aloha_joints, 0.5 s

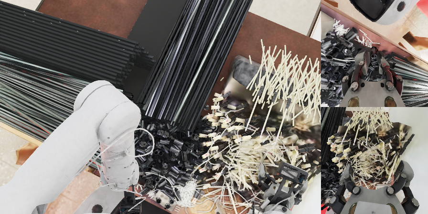R joints -89 -73 90 -126 -75 0 63, 461 -241 248, 81 13 -57, 18 -98 3, 120. L joints 165 97 -106 -115 43 5 -20, 183 142 33, -4 -3 -100, -61 79 0, 16. Camera 224 31 1216, 20 14 -97, 56 -83 0
[2.880, 1.693, -1.850, -1.999, 0.757, 0.083, -0.347, 0.14, -1.548, -1.277, 1.568, -2.195, -1.302, 0.002, 1.094, 1.00]

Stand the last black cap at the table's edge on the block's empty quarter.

[2.715, 1.670, -1.909, -2.131, 0.726, 0.038, -0.343, 0.03, -1.548, -1.277, 1.568, -2.195, -1.302, 0.002, 1.094, 1.00]
